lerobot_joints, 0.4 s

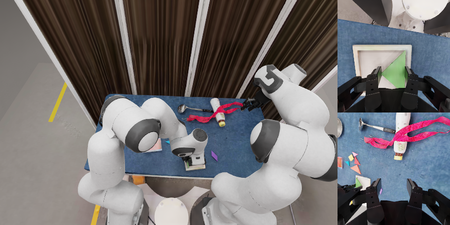R joints -43 3 20 -120 19 113 -93, 505 -385 269, 0 35 -94, 28 -90 -33, 50. L joints -13 20 -34 -146 32 160 49, 268 -97 31, -1 0 -100, -19 98 0, 45. Camera -127 35 1111, 56 2 -83, 7 -100 2
{"right_j1.pos": -42.9, "right_j2.pos": 3.3, "right_j3.pos": 20.1, "right_j4.pos": -119.7, "right_j5.pos": 19.1, "right_j6.pos": 113.3, "right_j7.pos": -92.6, "right_grip.pos": 59, "left_j1.pos": -12.8, "left_j2.pos": 19.8, "left_j3.pos": -33.7, "left_j4.pos": -146.4, "left_j5.pos": 32.2, "left_j6.pos": 159.9, "left_j7.pos": 48.5, "left_grip.pos": 53}

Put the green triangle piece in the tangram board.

{"right_j1.pos": -42.9, "right_j2.pos": 3.3, "right_j3.pos": 20.1, "right_j4.pos": -119.7, "right_j5.pos": 19.1, "right_j6.pos": 113.3, "right_j7.pos": -92.6, "right_grip.pos": 59, "left_j1.pos": -12.9, "left_j2.pos": 19.4, "left_j3.pos": -33.6, "left_j4.pos": -146.5, "left_j5.pos": 32.4, "left_j6.pos": 159.8, "left_j7.pos": 48.4, "left_grip.pos": 5}
